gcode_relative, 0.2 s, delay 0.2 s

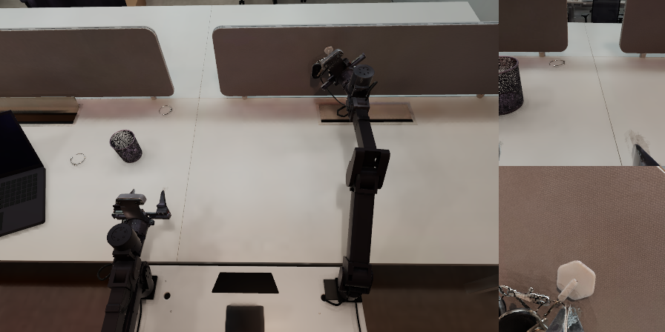R 734 -306 238, 95 30 -1, 24 -73 64, 1. L 246 299 140, 99 -3 -11, -2 -100 3, 88. Camera -146 -37 956, 52 3 -86, 2 -100 -2

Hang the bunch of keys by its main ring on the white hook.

T1 G91 G1 X0.1 Y-0.3 Z-0.4 A0.0 B-0.1 C0.1 S0.0
